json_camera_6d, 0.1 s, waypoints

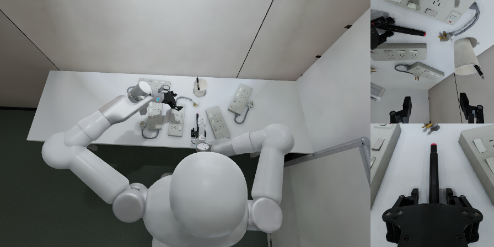R 77 40 1177, -3 -43 90, 100 -1 3, 44. L -41 -114 989, 56 4 82, -39 -87 31, 71. Camera 1132, 2 -35 -94
{"right": {"position": [0.077, 0.040, 1.177], "rotation": [0.005, -0.904, -0.427, 0.999, -0.010, 0.032], "gripper": 0.044}, "left": {"position": [-0.041, -0.114, 0.989], "rotation": [-0.728, 0.498, 0.472, -0.390, -0.866, 0.312], "gripper": 0.071}}

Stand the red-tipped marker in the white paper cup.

{"right": {"position": [0.077, 0.044, 1.180], "rotation": [0.003, -0.908, -0.418, 1.000, -0.011, 0.029], "gripper": 0.042}, "left": {"position": [-0.041, -0.115, 0.990], "rotation": [-0.725, 0.501, 0.473, -0.392, -0.864, 0.315], "gripper": 0.071}}
